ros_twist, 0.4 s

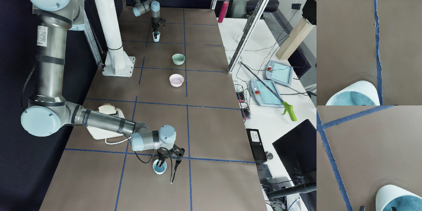R 429 -854 69, -4 -9 -100, -36 -93 10, 40. L 303 392 72, 0 11 -99, -2 -99 -11, 41. Camera 418 -1135 1015, -3 58 -82, 100 6 1

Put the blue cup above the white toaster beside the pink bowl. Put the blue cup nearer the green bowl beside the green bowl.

right_twist: {linear: {x: 0.000, y: 0.000, z: 0.000}, angular: {x: 0.00, y: 0.00, z: 0.00}}
right_gripper: {position: 0.000}
left_twist: {linear: {x: 0.000, y: 0.000, z: 0.000}, angular: {x: 0.00, y: 0.00, z: 0.00}}
left_gripper: {position: 0.000}
